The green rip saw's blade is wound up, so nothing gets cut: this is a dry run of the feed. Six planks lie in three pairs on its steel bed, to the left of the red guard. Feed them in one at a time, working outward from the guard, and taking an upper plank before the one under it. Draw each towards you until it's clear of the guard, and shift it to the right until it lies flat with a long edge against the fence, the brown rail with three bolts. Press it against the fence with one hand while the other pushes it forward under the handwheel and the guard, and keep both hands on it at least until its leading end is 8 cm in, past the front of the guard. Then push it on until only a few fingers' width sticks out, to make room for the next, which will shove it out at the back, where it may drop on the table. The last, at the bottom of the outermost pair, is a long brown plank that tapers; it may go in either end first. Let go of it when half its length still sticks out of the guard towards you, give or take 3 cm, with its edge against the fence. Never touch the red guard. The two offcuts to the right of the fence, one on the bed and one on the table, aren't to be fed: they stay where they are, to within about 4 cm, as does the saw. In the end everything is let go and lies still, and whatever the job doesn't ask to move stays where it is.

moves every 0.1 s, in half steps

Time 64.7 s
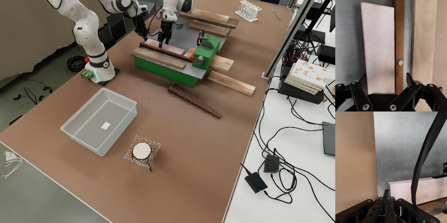C553 R462688551529594484582467454000e370553506 L491688528482593466455462419088e530585657

R548506476 L515502484
R552502474 L513502480
R556500471 L510502480
R558498472 L508502479
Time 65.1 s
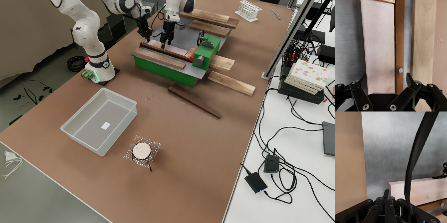C553 R467689548528595484583468454000e375552507 L496688526483593466455462419088e531586656

R564498467 L508502479
R564496467 L509502482
R565496465 L505502482
R565496468 L505504482
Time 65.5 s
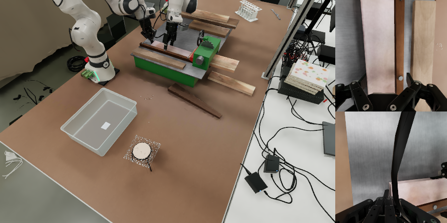C553 R473689544528595484583468454000e380551508 L500688523483593466455462419088e532588655

R565496468 L502504482
R563496471 L502502482
R563494471 L502500482
R565494468 L502498482
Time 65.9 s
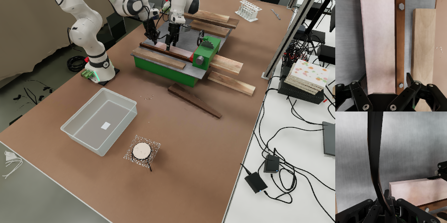C553 R480690541528595484583468454000e385551508 L504689521483593466455462419088e533590654

R567494469 L502498482
R564492474 L502498485
R562492477 L506500487
R564490474 L502498485
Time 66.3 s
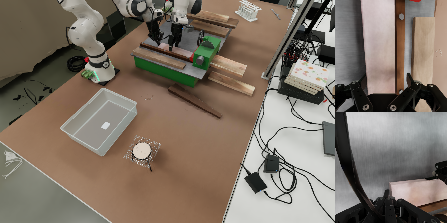C553 R486690538527595484583468454000e391551507 L508688519484593466455462419088e534591654

R565490472 L502500485
R565488472 L504500486
R566488473 L506500487
R563488476 L509500486
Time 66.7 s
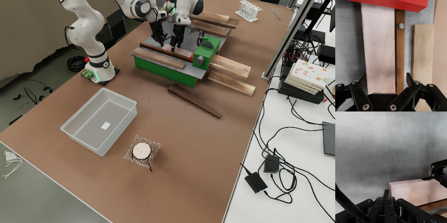C553 R492689534528595484583468454000e396550506 L512688517483592466455462419088e535593653

R558488475 L510500485
R552490481 L507500481
R549490482 L507500481
R549490482 L502500485
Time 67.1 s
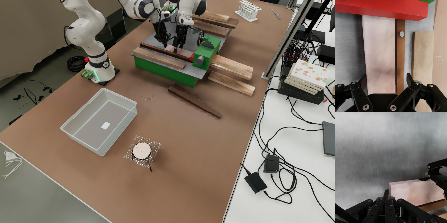C553 R497689532528595485583468454000e400551504 L516689515483593466455462419088e536595652

R552490478 L491500487
R543490480 L486498491
R544488478 L478498491
R543488477 L475498494
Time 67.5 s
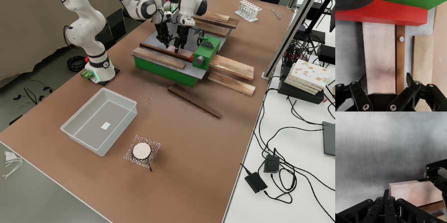C553 R500689531528595485583469454000e403551503 L517688514483593466455462419088e537597651

R544488476 L474498496
R539488480 L473500497
R540488478 L471500498
R536488480 L471500498
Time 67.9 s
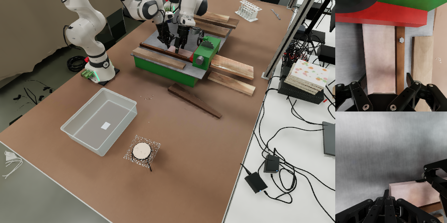C553 R502689530528595486583469454000e405551502 L518689514483593466455463419088e537597651

R531488484 L472500499
R527486487 L472498499
R525486487 L472498499
R500500500500500500500 L500500500500500500500
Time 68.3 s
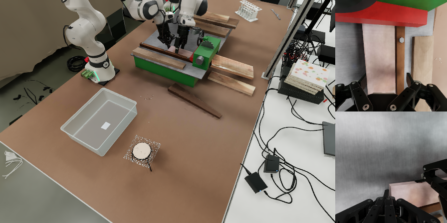C553 R502689530528595486583469454000e405551501 L518689514483593466455463419088e537597651

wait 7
R505496496 L506494513
R510492495 L513488525
R518492490 L533470561503500495500
R525494487 L552452597509500489500
R532494483 L573430636516500479500
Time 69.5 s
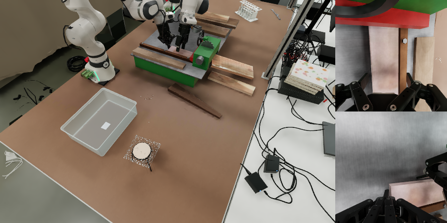C553 R503689529528595486583469454000e406551501 L521686517483593467455463419088e538592654

R539496480 L585416665522500473500
R543498480 L589420677526500469460
R545502481499498502500 L593428682527500468460
R547502482 L594448666523516472460
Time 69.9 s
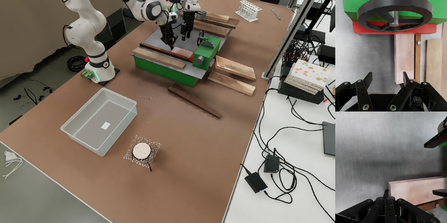C553 R509688525529595485583468454000e409552498 L531674534493596475450474417069e539577666

R549502482 L596464648515530476460
R552500481 L597482627512540481460
R554500482 L593496611510546485460
R553502484 L586502599510548488460
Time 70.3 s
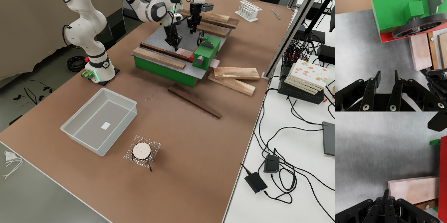C553 R516688521529595485582467453000e415553495 L544670547496597478432481429031e540570676

R552504485 L580502591510548488464
R551506487500496504500 L576500586509550489474
R551506487500494504500 L574498585509550489484
R552506485500494504500 L573496586509550489493
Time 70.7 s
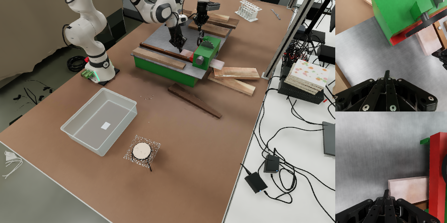C553 R522688517528595484582468453000e419554492 L554670553494598480417484446000e543568679

R552506485501494503500 L575496587509550489500
R552504485501494503500 L573498586509550489500
R551504487501494503500 L573498586510550488500
R541502491501494503500 L573498586510550488500
